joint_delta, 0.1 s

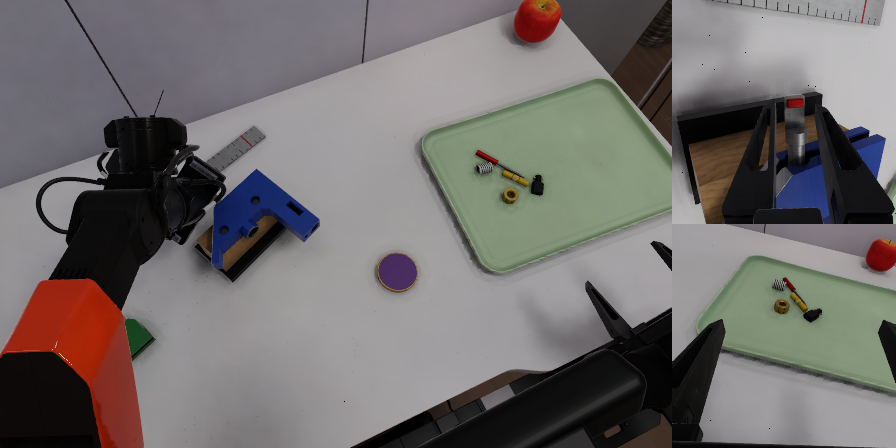R joints 0 1 -1 1 5 -11, 128 -318 120, 100 7 -5, 8 -98 18, 94. L joints -23 122 -99 31 -5 -54, 461 127 76, 46 -30 -84, 39 -78 49, 23. Camera 91 90 687, 38 -17 -91, -40 -92 0

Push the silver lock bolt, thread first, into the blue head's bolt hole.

L508515478514492505501
